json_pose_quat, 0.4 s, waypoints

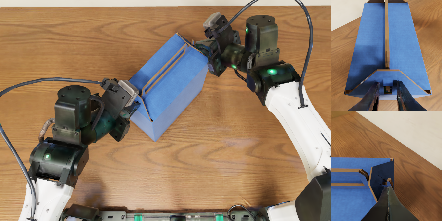R 445 -54 251, 56 67 -48, 77 -64 -1, 0. L 285 117 252, 62 -55 -56, -67 -75 0, 22. Camera 53 36 883, 32 0 -95, 0 -100 0
{"right": {"position": [0.445, -0.054, 0.251], "rotation": [0.218, -0.782, -0.361, -0.458], "gripper": 0.000}, "left": {"position": [0.285, 0.117, 0.252], "rotation": [0.168, 0.825, -0.314, 0.439], "gripper": 0.022}}

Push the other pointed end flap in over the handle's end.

{"right": {"rotation": [0.219, -0.782, -0.361, -0.458]}, "left": {"position": [0.298, 0.110, 0.253], "rotation": [0.171, 0.826, -0.302, 0.445]}}
